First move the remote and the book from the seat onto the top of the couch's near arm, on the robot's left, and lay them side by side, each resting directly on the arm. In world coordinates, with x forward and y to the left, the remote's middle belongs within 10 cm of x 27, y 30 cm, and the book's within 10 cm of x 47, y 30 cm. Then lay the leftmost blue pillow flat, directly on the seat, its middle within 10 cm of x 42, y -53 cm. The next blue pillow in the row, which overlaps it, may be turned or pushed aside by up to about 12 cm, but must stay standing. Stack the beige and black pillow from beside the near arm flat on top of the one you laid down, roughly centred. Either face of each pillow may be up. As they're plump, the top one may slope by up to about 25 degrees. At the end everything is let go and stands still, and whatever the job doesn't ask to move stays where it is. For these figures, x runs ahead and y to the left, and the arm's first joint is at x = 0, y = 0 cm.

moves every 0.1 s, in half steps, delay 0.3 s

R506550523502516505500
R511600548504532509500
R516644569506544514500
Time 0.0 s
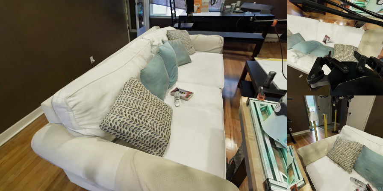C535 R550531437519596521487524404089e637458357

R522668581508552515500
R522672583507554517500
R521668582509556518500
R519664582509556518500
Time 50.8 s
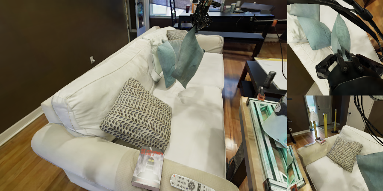C535 R589566536494595530553528420028e625476404

R428578483539564482490
R427558463530542486490
R424554425531538487490
R444550408533538488490
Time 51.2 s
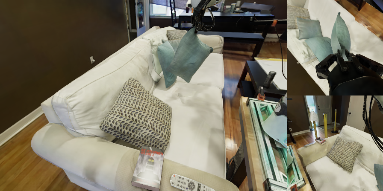C535 R589573550510591541525537411028e617485412

R472536423528532490490
R464546403531534489490
R472564389533530492490
R472584371539526495490
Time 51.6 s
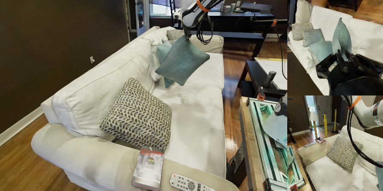C535 R575581539523583551509550414026e605485406

R479604357542520497490
R491616351541518499490
R503624353540518500490
R511630360541518499490
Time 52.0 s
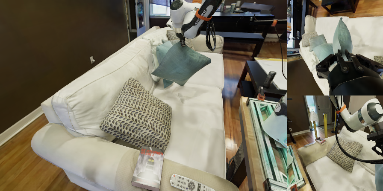C535 R567589522532573561497565424026e595483394

R523636377541514499490
R536636395542510497490
R552636416541504494490
R561632433541500494490
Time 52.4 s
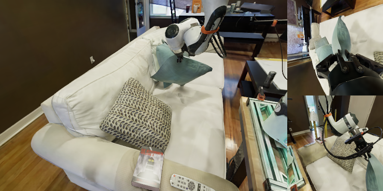C535 R562605497534562571486578439025e583485381

R564628445541496494490e392642425
R559622451544494493490e402654423
R550614460544492493490
R541610467542488492490
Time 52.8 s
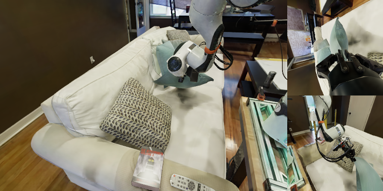C535 R567626479535552578481586452024e570497370

R532594485537486490490
R523580503532484490490
R516570517529484488490
R515568523524484488490
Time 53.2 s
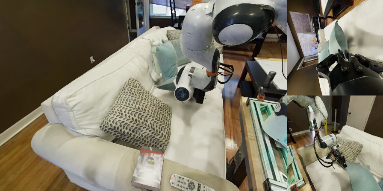C535 R575645467535540585480592465023e560515361

R515570523524484488490
R516574522522484487490
R518578518522484487490
R520584514522486489490
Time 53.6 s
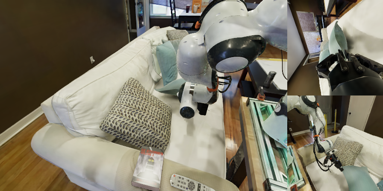C535 R579655465533531589483595473023e556530357

R513564518516488490490e502598505
R508544524514490491490e503572511
R502524528508492493490
R498512530507494495490
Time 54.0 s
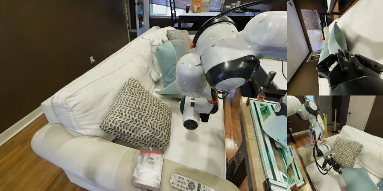C535 R582665463530524592487597479022e555541355

R499508529505494494490
R501508530505496494490
R502506528505496494490
R502506528505496494490
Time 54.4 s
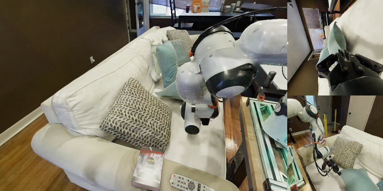C535 R582667463529522593488597481022e555545355

R503506529505496494490
R503506529505496494490
R504506527505496494490
R504506527505496494490
R504506527505496494490
R506506528505496494490
R506506528505496494490
R505506525505496494490
R506504523505496494490
R504504522504496493490
R504502522504496493490
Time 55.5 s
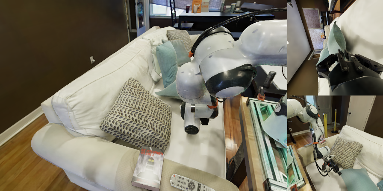C535 R581668464529522593488597481022e555546355

R505502521503496495490
R505502521503496495490
R505502521503496495490
R505502521503496495490
R505502521503496495490
R503502520503496495490
R503502517
R499500511
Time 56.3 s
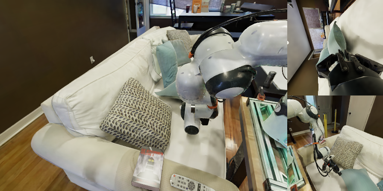C535 R582668465528521594488598482022e555547356

R497498505
R496498503
R497496501
R497496501
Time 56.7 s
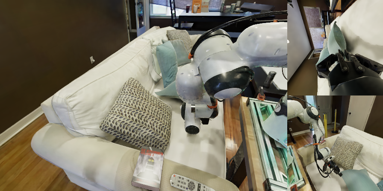C535 R582669466528520594490598482022e555548357

R497496501
R496496500501498498514
R496496498
R495496497501498498526
R494496495501498498519
R493496492501498498534
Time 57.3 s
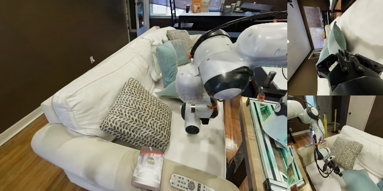C535 R582669467528520594490598482028e555548357

R492496489500498500526e498486508
R485490463487498503534e496450503
R477484434477500506527
R461456413468504506525
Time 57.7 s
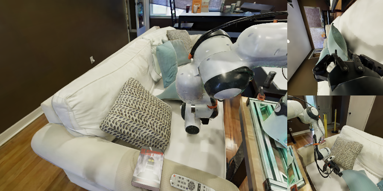C535 R582668467528519594490598483054e555547357

R450428400462506503517
R431386406463510492509
R418356411466510483500
R413338415467512476500
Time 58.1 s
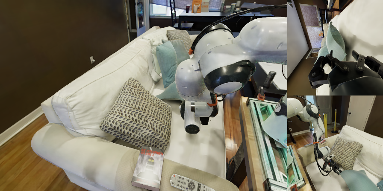C535 R577667461526528592488596474088e556538358

R414332418471512474500
R418330418473512470500
R421334417473512470500
R414348409471512469500
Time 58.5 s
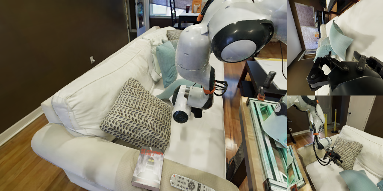C535 R561647455533536587494593463088e560515358

R406358407471512469500
R385388401464498470500
R367414396457486474500
R353456389449468481500
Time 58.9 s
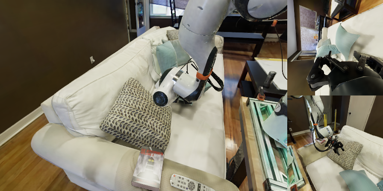C535 R547623448544539581504589455088e568496358

R348486384444456487500
R347516381442450491500
R346536380440446494500
R344546380440446494500
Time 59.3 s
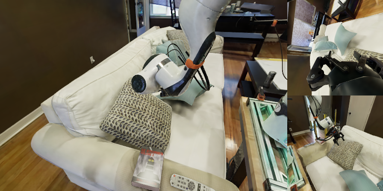C535 R525611436539550578519578440088e573489357

R340550378439446496500
R337552376439444496500
R332556376441444497500
R329560377442442495500
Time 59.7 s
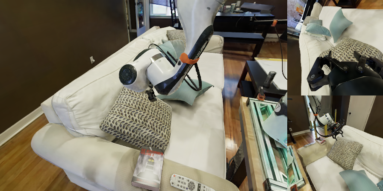C535 R503615422521569569537560429088e573488359

R326564375444442496500
R322564373443442498500
R320566369442442499500
R316566368442440499500
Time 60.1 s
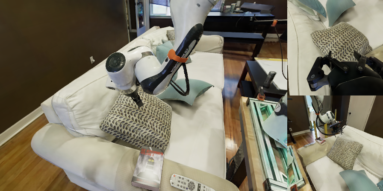C535 R480620409507585552557539428088e570494365

R314564367441440501500
R361554395457456500500
R411542423471474499500
R452530440483484498500
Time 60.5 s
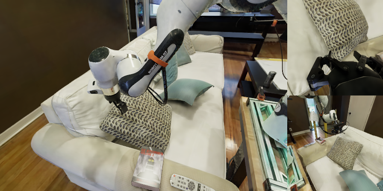C535 R457626395496596528576521439088e565506371

R471520442489490499500
R481510441489490499500
R486506439492492498500
R490506441492492498500
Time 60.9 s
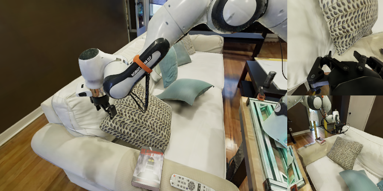C535 R448630393494598519581516443088e561517375

R492508442492492498500
R494510441492492498500
R494510441492492498500
R494510441492492498500
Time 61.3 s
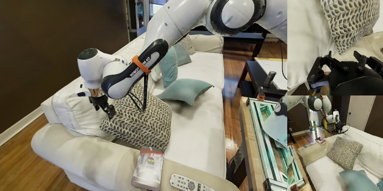C535 R447630393494598519581516443088e560519375

R494508441492492498500
R494508441492492498500
R494508450495492497500
R496506460495492497500
R495506461496494498500
R495506461496494498500
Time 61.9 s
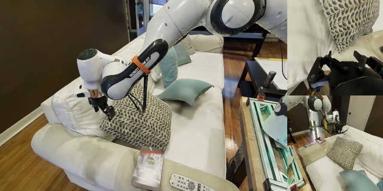C535 R446631390494598517581515444088e560519375

R494506463496494498500
R494506463496494498500
R494504463496494498500
R497504462496494498500
R497504462496494498500
R497504462496496498500
R497504462496496498500
R497504462496496498500
R494536468
R491566473497494501500
R488594480
R483608489500494504500
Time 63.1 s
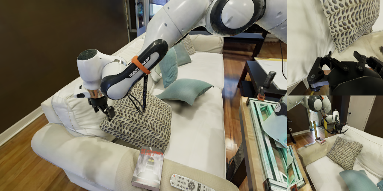C535 R446631390494598517582515444088e560521375

R476602494502494505500
R472588497504494506500
R470576498504494506500
R468568497505494507500
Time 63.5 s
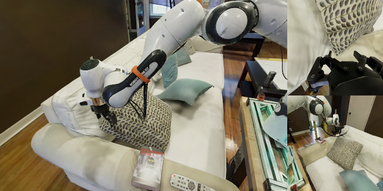C535 R448645389496599515582512444088e558528375

R478556495504494505500
R480538494504494505500
R499510488506492501500
R521486486509488496500
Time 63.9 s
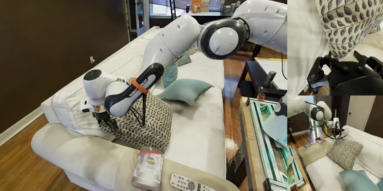C535 R446654391495599514581513443089e557537374

R542474483514482485500
R561466482519478476500
R576460483523474464500
R586456486526472457500
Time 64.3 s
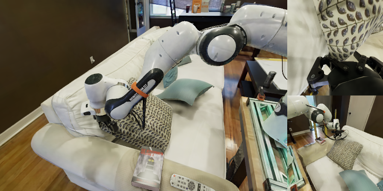C535 R447656391495599516583513445089e557539373

R589454489528470454500
R588456491528470454500
R580458494531468453500
R573460497533466449500
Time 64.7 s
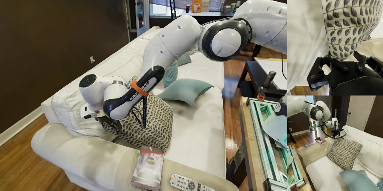C535 R456651389510596525589502455089e557535370

R566460502535466446500
R556460504535466446500
R545464505535466446500
R540470505534466448500
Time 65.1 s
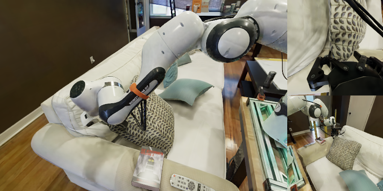C535 R466645388528588539594484468089e556535363

R539474502534466448500
R540478500534468448500
R531490500525476461500e520632447
R521502499517486475500
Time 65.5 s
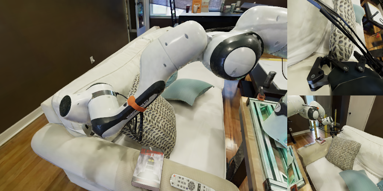C535 R473638388541571557591464480089e555543354

R514512503509494487500
R513512502505498491500
R514510503504500493500e505524494
R515508501504500493500e505514496
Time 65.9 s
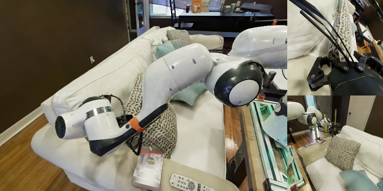C535 R475635388544559567587453485089e557555348

R516508499504500493500
R513506497504500493500
R511506497503500495500
R511506497503500495500e502504496
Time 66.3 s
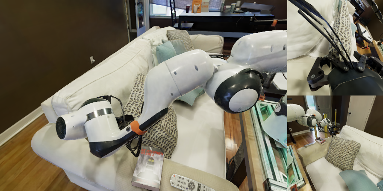C535 R475636388545559567587452484089e557559348

R511506497e500502496
R511504497503500495500
R508506497
R506508496
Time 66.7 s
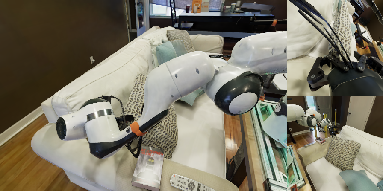C535 R476636388545559567586452484089e557559348

R505508498
R505508498e499500497
R505508498e499498497
R505508498e499498497
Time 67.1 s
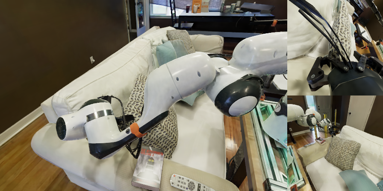C535 R476635388545559567586452484089e558559348

R505508498e499498497
R505508498e499496497
R505508498e499496497
R505506498e498494499
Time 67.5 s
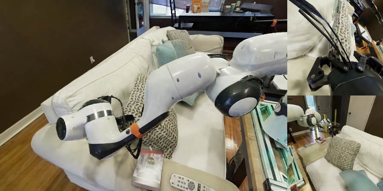C535 R476636388545558567586451484089e558560348

R505508498
R505508498
R503510499
R503510499
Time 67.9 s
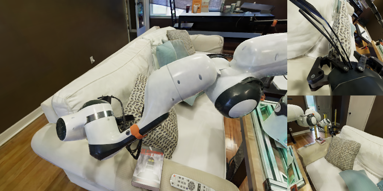C535 R476635388546558567586451484089e558560348

R503510499
R503510499
R502510501e498494499
R502510501501498498460
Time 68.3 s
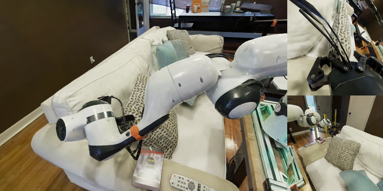C535 R477635388546558568586451484089e558560348

R502510501501498498460
R504510500501498498460
R505510503501500498460
R505510503501500498460
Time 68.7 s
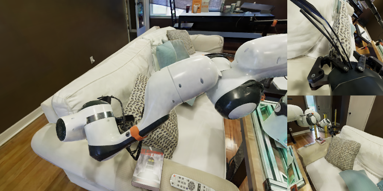C535 R476635388545558568586451484076e558560347

R505508503501500498460
R505508503501500498460
R505508503501500498460
R505508503
